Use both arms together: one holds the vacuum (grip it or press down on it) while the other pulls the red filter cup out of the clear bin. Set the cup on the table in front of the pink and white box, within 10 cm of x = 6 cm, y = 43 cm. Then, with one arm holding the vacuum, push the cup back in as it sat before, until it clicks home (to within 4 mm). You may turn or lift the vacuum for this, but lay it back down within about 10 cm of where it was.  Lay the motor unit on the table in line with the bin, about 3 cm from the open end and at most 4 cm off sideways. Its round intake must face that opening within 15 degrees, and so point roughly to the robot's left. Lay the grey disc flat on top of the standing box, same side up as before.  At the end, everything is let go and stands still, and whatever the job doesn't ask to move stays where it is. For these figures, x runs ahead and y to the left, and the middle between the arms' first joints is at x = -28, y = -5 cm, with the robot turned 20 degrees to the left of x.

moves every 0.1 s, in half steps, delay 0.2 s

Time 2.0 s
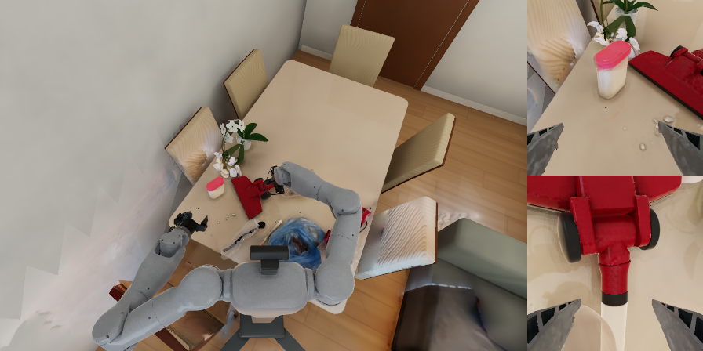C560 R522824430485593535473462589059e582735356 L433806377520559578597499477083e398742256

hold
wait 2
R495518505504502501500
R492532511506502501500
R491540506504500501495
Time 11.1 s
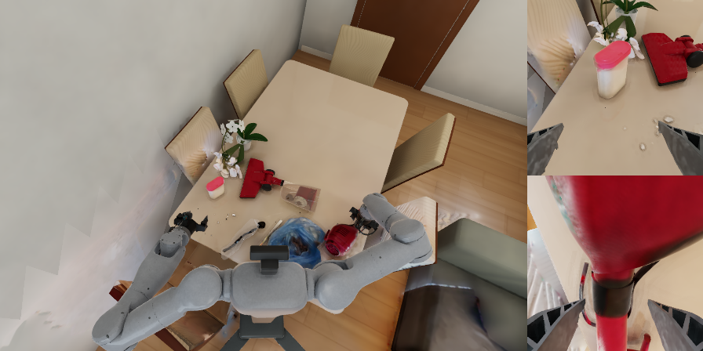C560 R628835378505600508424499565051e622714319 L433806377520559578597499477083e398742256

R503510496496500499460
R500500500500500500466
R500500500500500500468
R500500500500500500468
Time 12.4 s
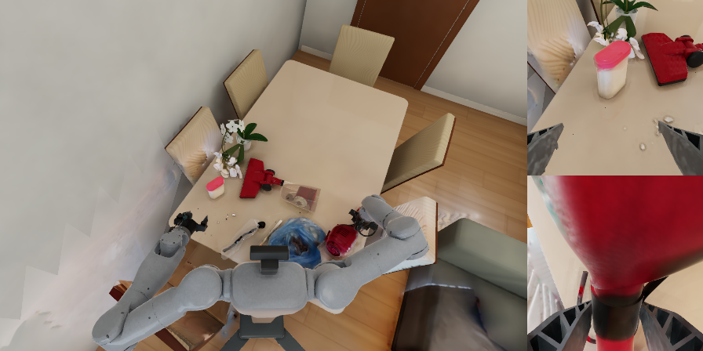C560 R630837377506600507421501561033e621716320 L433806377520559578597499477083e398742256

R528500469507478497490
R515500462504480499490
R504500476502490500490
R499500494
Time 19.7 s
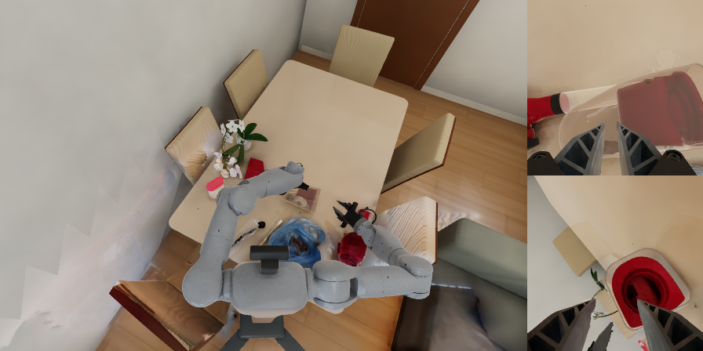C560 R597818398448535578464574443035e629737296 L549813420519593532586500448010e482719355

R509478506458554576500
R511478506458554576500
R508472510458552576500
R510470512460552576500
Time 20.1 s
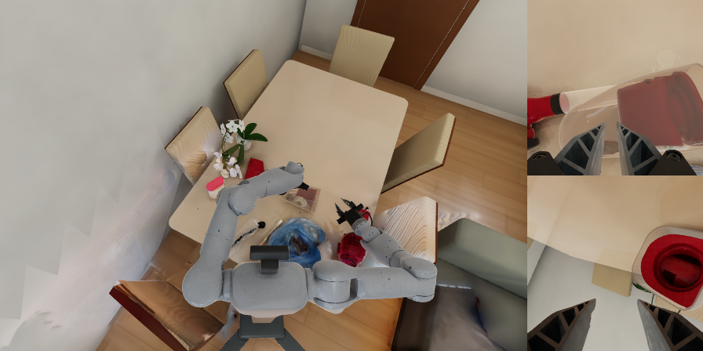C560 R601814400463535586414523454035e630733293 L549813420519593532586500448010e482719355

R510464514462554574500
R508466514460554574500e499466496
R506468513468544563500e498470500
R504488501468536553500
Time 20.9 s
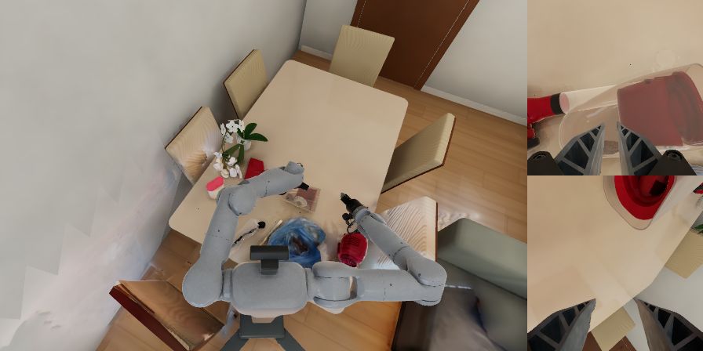C560 R605805404480553583426437523035e630724290 L549813420519593532586500448010e482719355

R498498500e500500500
R500498502500502502500e500500502
R504500503499506506500e500500502
R506502503499508508500e499500504
R509502506496510509500e499498506
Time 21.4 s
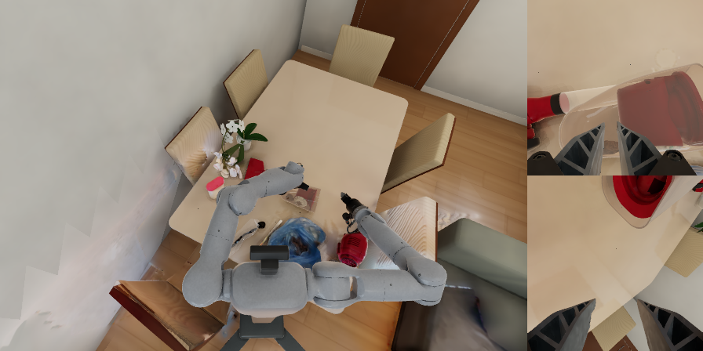C560 R605805404480553583427436524035e630724290 L549813420519593532586500448010e482719355

R511502506496514513500e499498506
R513506504495516515500e499500506
R515506507493518517500e501500508
R515506509492520521500e500500510
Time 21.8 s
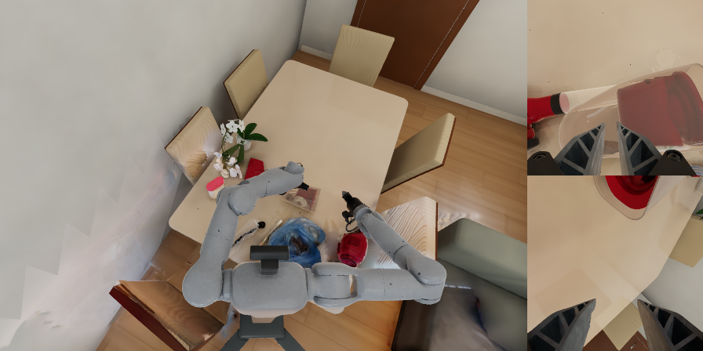C560 R607805406483553583437429532035e630724291 L549813420519593532586500448010e482719355

R513508506492520523500e500500510
R513512504492522523500e500500510
R513514504491524525500e500502512
R511516504489526528500e500502512
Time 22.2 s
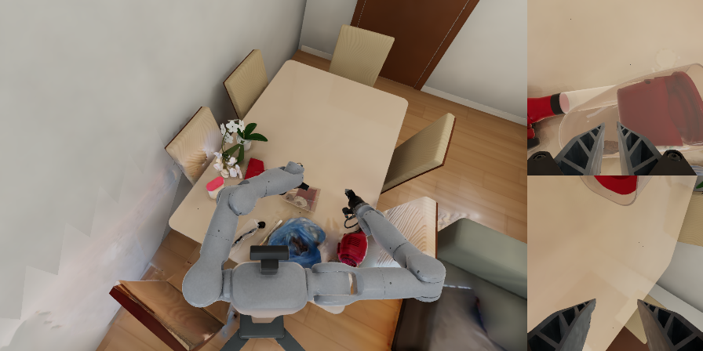C560 R610805408487554583453423543035e630723293 L549813420519593532586500448010e482719355

R511518504488526530500e500504512
R508518503488528532500e500504512
R506522501486528534500e500506512
R502522500488528534500e500506512
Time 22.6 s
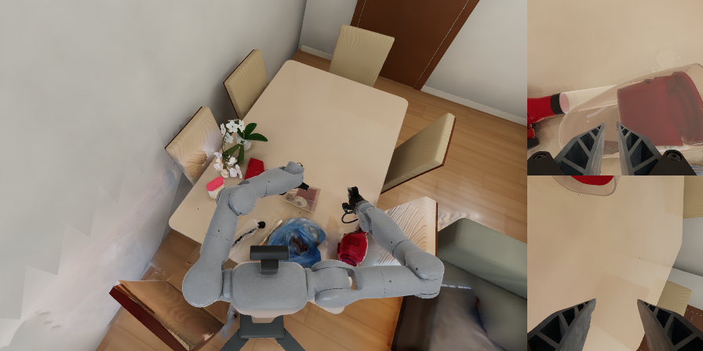C560 R612806410490557582480419554035e630724295 L549813420519593532586500448010e482719355

R500524498487530536500e500508510
R498524498487530538500e500510510
R496524497487530540500e500510510
R492526497484530542500e498510510
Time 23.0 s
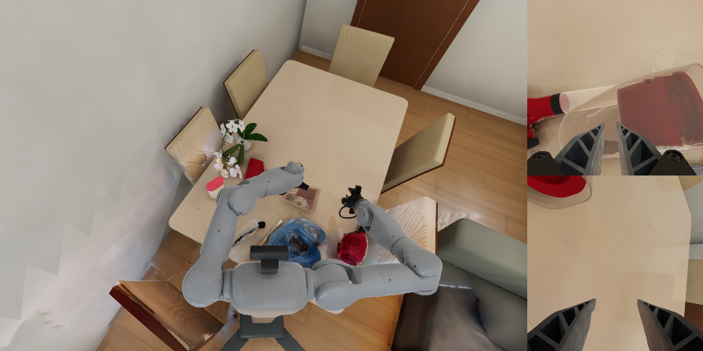C560 R612809411491561579515423562035e629725297 L549813420519593532586500448010e482719355

R491526494484528542500e499512508
R489524494486528542500e499512506
R487522494486530542500e499512506
R485518495486530544500e499512506
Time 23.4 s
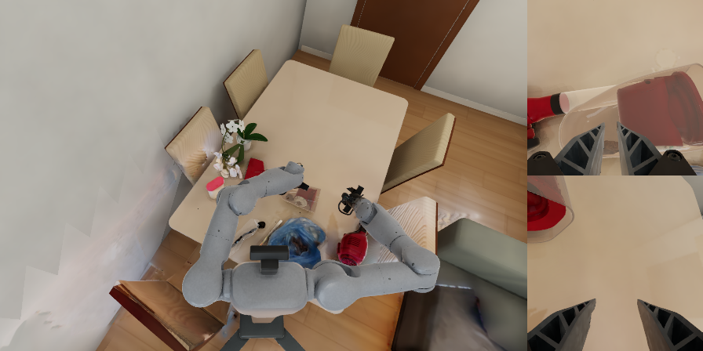C560 R609812411487565575551439561035e629726299 L549813420519593532586500448010e482719355

R485516495486528544500e499514504
R486514497486528542500e500514502
R489514496486528542500e500514502
R489512496488526543500e500512500
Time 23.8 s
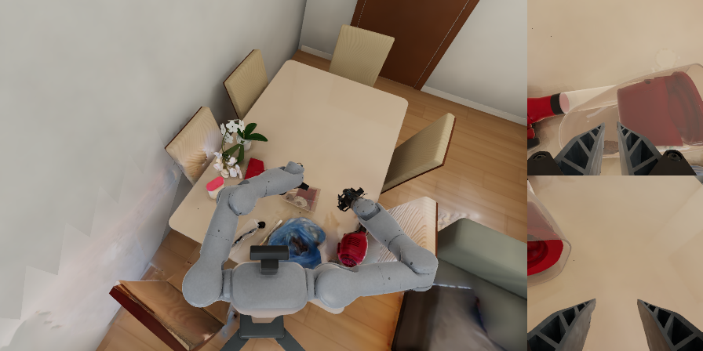C560 R605813412481566572579466551035e629729300 L549813420519593532586500448010e482719355

R490508498489526541500e500512500
R492504501491526539500e500512498
R494502501491524537500e500512498
R496500499491522537500e501510496
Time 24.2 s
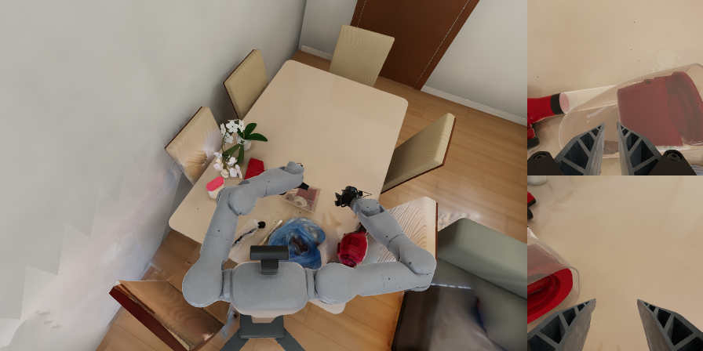C560 R602813413474565572593497536035e629731301 L549813420519593532586500448010e482719355

R500498502492522535500e501510496
R502498502492520531500e501508496
R502498502495518530500e501508496
R504496503495518528500e501506496
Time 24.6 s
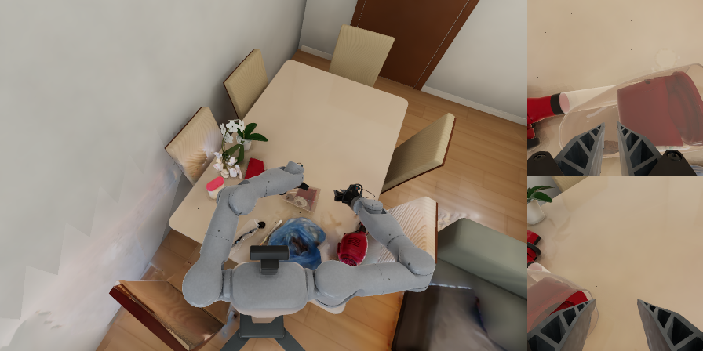C560 R600811414469561573595525520035e629733300 L549813420519593532586500448010e482719355

R506496503496516524500e501506496
R508494503496512520500e501506496
R508496501497510516500e501504496
R508498499497510514500e501502496
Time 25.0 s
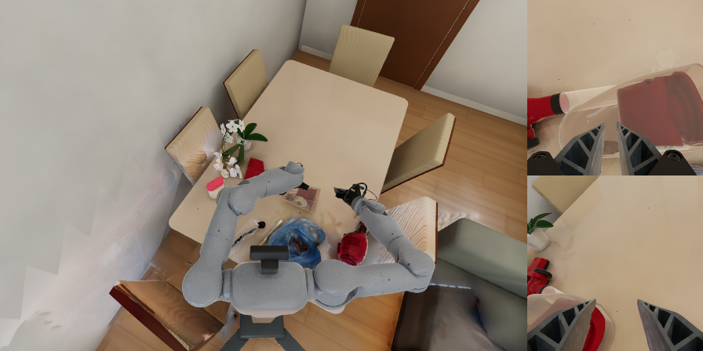C560 R600809416466556576590543508035e629734300 L549813420519593532586500448010e482719355

R506498499498508510500e501502496
R506498501499504504500e500502498
R506502499e500502498
R504502499
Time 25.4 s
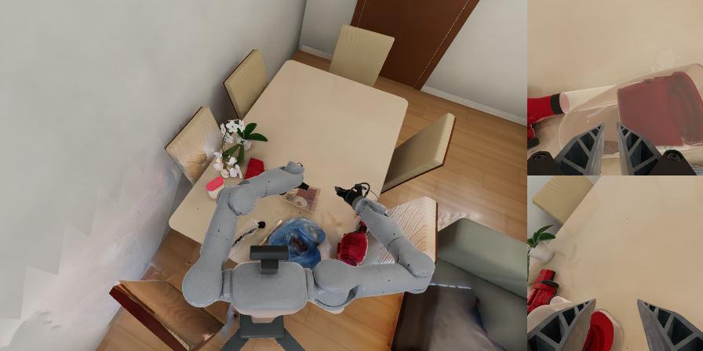C560 R600808416466554577586551503035e629734299 L549813420519593532586500448010e482719355

R504502499
hold
hold
hold
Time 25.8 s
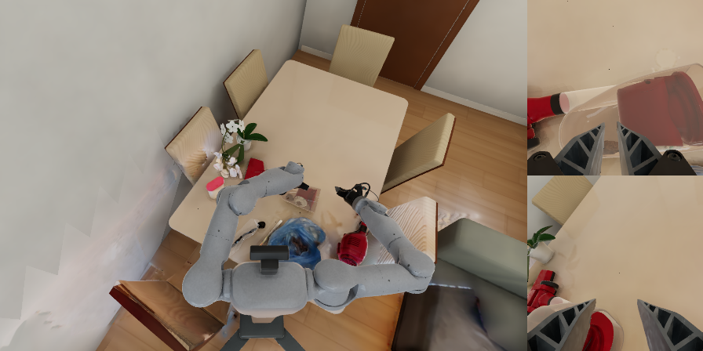C560 R601809416466554577586551502035e629735299 L549813420519593532586500448010e482720354

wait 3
R491510492493500517500 L508506501
R480518484486498534500 L513512504
R474528477480496543500 L510512500
R470534472477496551500 L502506498
R470536472476496553500
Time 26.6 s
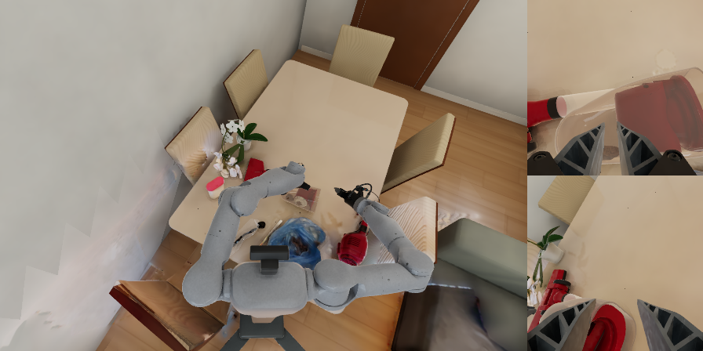C560 R598810414456553573576565499035e629736301 L551814420520593532586500448010e483721354

R470538472477496551500 L498504498
R469538472475496550500 L498504498
R467540472474494552500 Le507492497
R461546481477496549500 Le507492497
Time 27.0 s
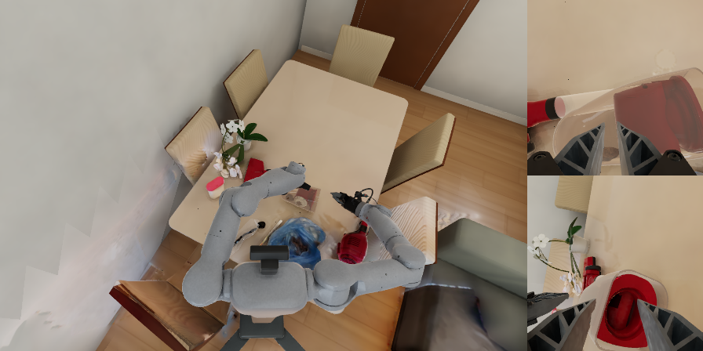C560 R593816408435543563546588487035e627741306 L551815420520593532586500448010e484721354

R455554488478496543500 L500496502
R455550502487496524500
R461546515497498506500
R474522511
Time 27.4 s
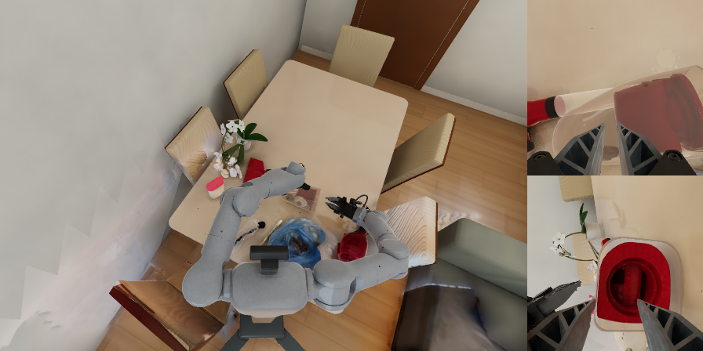C560 R586823405422528555516595474035e621751314 L551815420519593532586500448010e484721354

R487510502
R498504500
hold
R496502499
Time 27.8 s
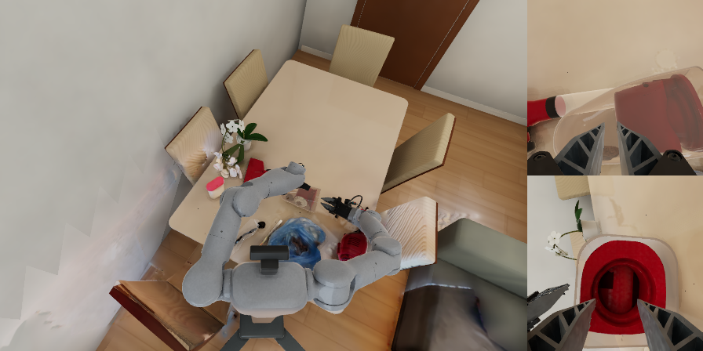C560 R582827406421527555515595474035e618755317 L551815420519593532586500448010e484721354

R496502499
hold
hold
hold
hold
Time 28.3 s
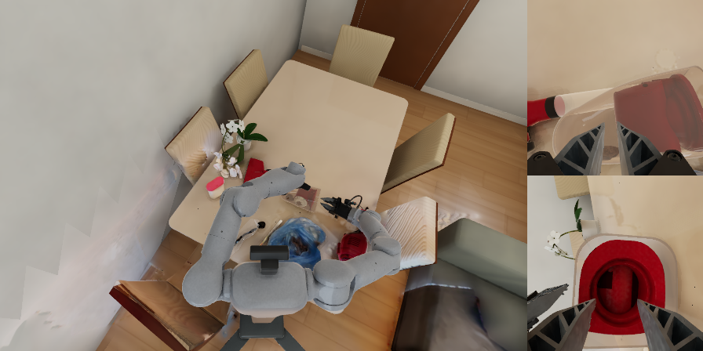C560 R582828406421527555515595474034e618755318 L551815420519593532586500448010e485721354

L500506498
L501516496
L501524494
L501524496
L498520498
L498520498
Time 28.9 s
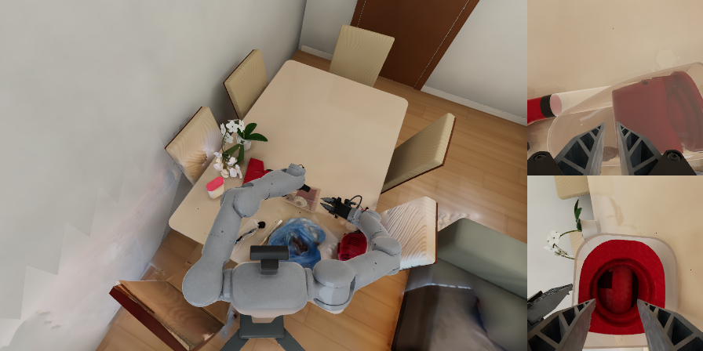C560 R582828406421527555515595474034e618756318 L551818419519593532586500448010e485722354

L499522496
L501522496
L498518498
L497522493
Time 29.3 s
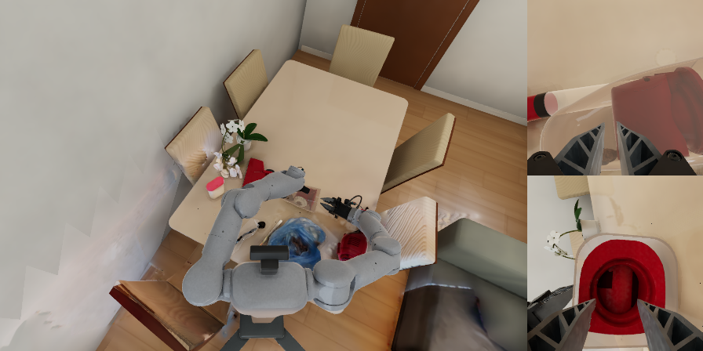C560 R582828406421527555515595474034e618756318 L551821419520592533586500448010e485724354

L497524491
L498524487
L499524484
L497522481
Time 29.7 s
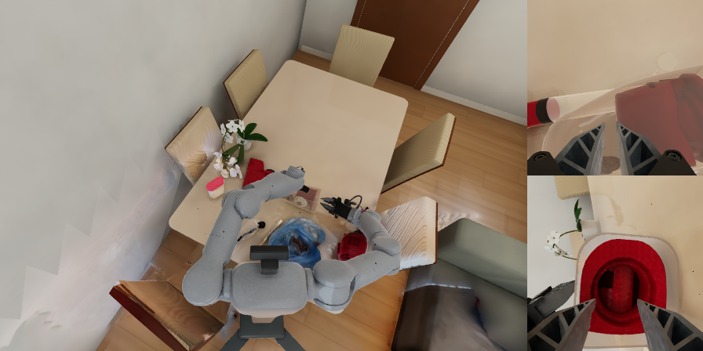C560 R582828406421527555515595474034e618756318 L551821421520592534586500449010e486725354

L498524479496502501500
L498526479496502501500
L496524477493502503500
L496526477493502503500
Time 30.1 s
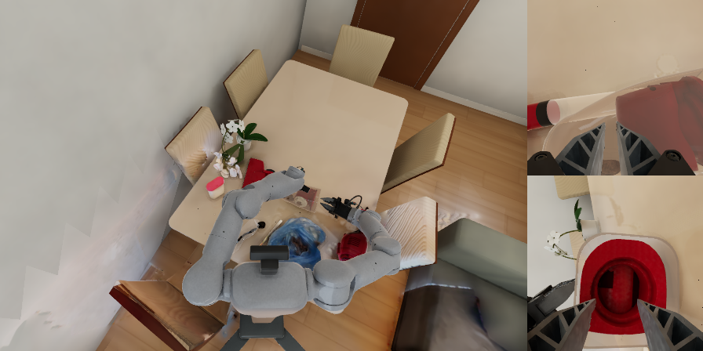C560 R582828406421527555515595474034e618756318 L551822422520591535586500449009e486726354

L496526477493502503500
L496528477493502503500
L496528477493502503500
L496528477493502503500
L496528475493502503500
L496528475493502503500
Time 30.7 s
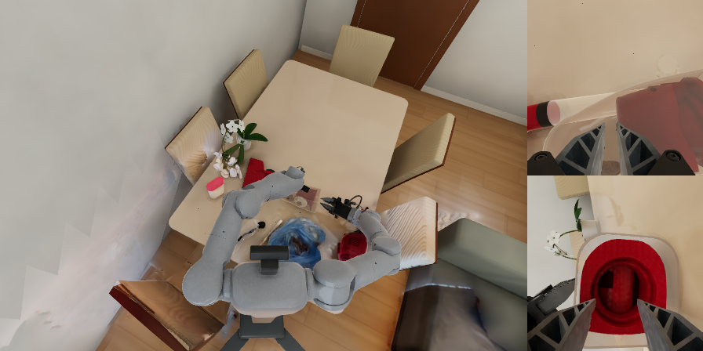C560 R582828406421527555515595474034e618756318 L551822422521591536586500449009e486726354

L496528475491504503500
L496528475491504503500
L496528475493502505500
R484506507498502500500 L497528473493502505500
R471512513 L497528473491502503500
R461510515498502500500 L495530473491502503500
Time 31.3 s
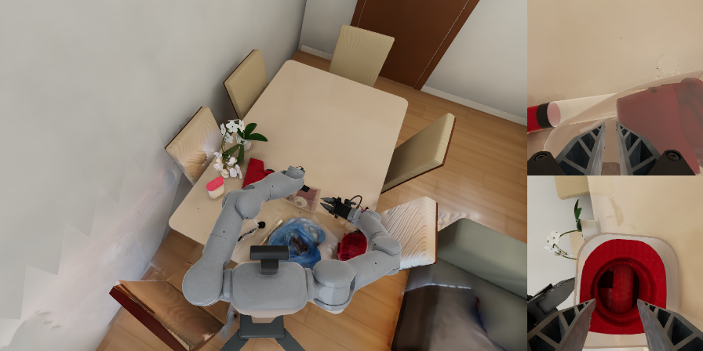C560 R582828407421528555515595473034e618756318 L552822423520591536586501449009e486726354

R464510518 L495530473491502503500
R469508517 L497530473491502503500
R472506517 L497530473491502503500
R476506518 L495530471491502503500
